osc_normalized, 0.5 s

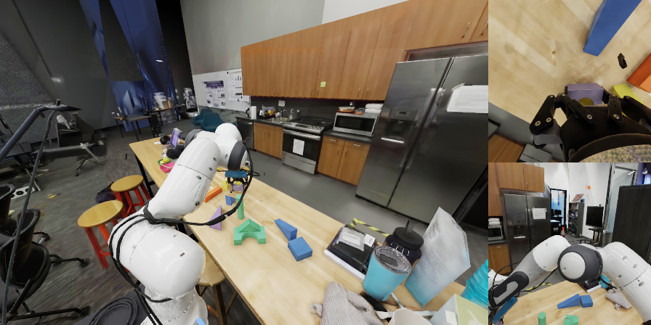R 681 223 27, -1 0 -100, -35 94 1, 73. Camera -103 -315 688, 77 47 -44, 50 -86 -5

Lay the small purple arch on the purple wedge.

[0.004, -0.001, 0.121, 0.000, -0.004, -0.002, 0.27]
